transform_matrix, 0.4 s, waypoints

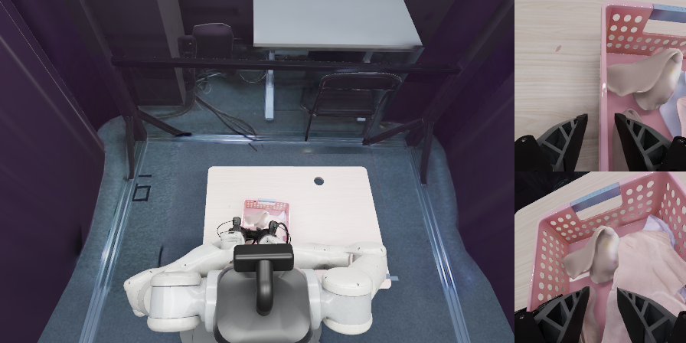R 342 -27 87, 62 11 -78, -22 -93 -30, 28. L 362 61 52, 56 -14 -82, -8 -99 11, 29. Camera -119 32 1367, 51 -3 -86, -1 -100 3
right matrix: 0.755 -0.224 0.616 0.342 -0.361 -0.927 0.105 -0.027 0.547 -0.302 -0.781 0.087; gripper: 0.028
left matrix: 0.825 -0.083 0.558 0.362 -0.004 -0.990 -0.141 0.061 0.564 0.114 -0.818 0.052; gripper: 0.029

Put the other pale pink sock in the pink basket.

right matrix: 0.755 -0.223 0.617 0.341 -0.361 -0.926 0.108 -0.026 0.548 -0.304 -0.780 0.087; gripper: 0.044
left matrix: 0.823 -0.084 0.562 0.363 -0.002 -0.989 -0.146 0.060 0.568 0.119 -0.814 0.054; gripper: 0.030
